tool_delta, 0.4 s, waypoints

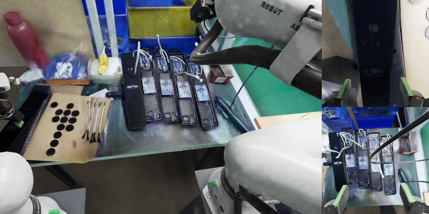R 166 295 501, -8 86 50, 99 1 14, 91. L -509 652 365, -1 100 1, 99 1 -16, 90. Camera 711, 6 81 58, 100 -8 0

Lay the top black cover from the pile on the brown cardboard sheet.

L495499534499500502501
